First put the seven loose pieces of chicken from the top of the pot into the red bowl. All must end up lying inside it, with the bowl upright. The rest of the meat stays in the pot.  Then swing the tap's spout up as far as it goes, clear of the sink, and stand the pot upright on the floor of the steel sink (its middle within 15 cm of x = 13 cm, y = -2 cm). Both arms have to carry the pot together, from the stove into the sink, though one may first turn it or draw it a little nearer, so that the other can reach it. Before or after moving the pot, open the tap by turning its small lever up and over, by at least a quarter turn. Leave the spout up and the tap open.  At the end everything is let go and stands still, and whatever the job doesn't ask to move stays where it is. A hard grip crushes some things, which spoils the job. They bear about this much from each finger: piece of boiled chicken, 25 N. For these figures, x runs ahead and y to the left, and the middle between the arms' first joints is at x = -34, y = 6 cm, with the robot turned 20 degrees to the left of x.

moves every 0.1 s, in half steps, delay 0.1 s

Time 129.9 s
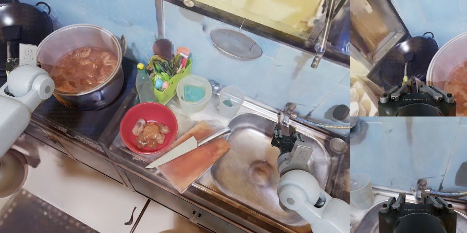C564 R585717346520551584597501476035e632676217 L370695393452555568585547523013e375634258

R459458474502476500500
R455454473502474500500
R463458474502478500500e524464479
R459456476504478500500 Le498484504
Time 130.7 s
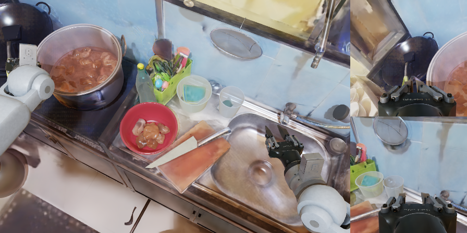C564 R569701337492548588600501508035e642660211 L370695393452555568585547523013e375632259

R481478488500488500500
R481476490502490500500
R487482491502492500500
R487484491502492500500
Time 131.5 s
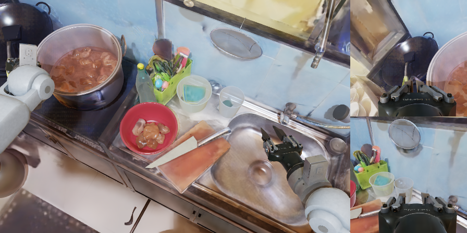C564 R563696334483547587598501519035e645654209 L370695393452555568585547523013e375630259

R493488495
R496490496
R498494498
hold
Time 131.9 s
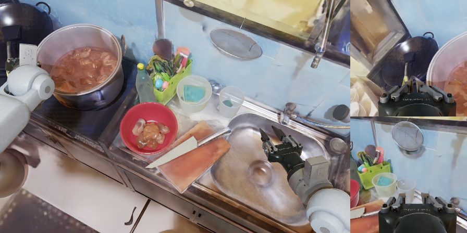C564 R562695333481546587598501521035e646653209 L370695393452555568585547523013e375630259

hold
hold
L500500500500500500514
L500500500500500500512
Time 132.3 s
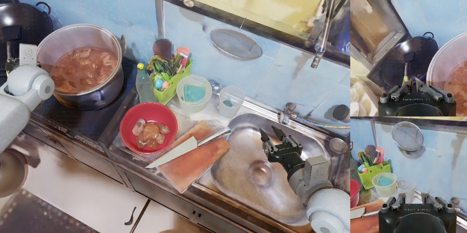C564 R562694333481546586598501521035e646653209 L370695393452555568585547523014e375630259

L500500500500500500510
L502506500
L502506500
L502504500
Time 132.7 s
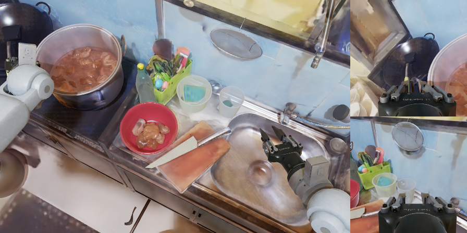C564 R562694333481546587598501521035e646653209 L369694393451554569585547524024e375630259

L504504500
L503500494
L505494487
L503494490500500500477
L500498496500500500477
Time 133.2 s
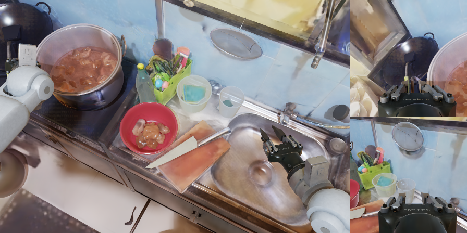C564 R562694333481546587598501521035e646653209 L370694392452554569585547523020e375630259

L500500498500500500485
L500500498500500500494
L498500498500500500493
L498500498500500500493
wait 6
R482496504505490493500 L499500510500508500493
R465494510513482487500 L498500522500516500493
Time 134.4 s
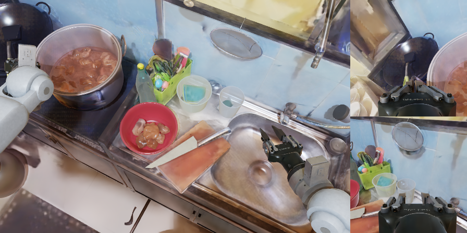C564 R562694333480546587597500522035e646653210 L370693392453554569586547522008e374629258

R451496511516478482500 L498502536500526500493
R445498510516476482500 L501502546500532500493
R443496510516474482500 L501502548500532500493
R445498512516474480500 L503502548500532500493
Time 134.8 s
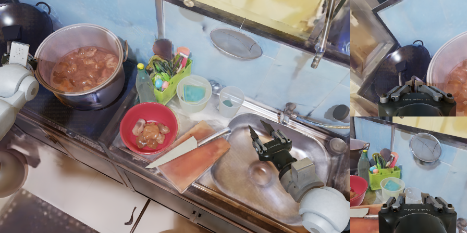C564 R551691336471538588592484537035e644657213 L371693400467554577588547505008e374628257

R445498512518474480500 L507502550500534500493
R445496512518474480500 L512502551500534500493
R447496512518476480500 L515502551500534500493
R445494512518476480500 L517502550500534498493
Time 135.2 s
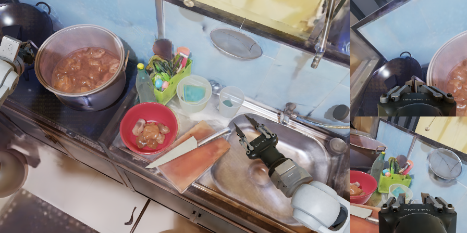C564 R540689338460530586580465549035e643660218 L373693410488554583586548482008e375629259

R445498512518474480500 L521502548500532498493
R445496514518474480500 L521502548500532500493
R445496514518476480500 L527502545500534500493
R443494514518476480500 L527502543500532500493
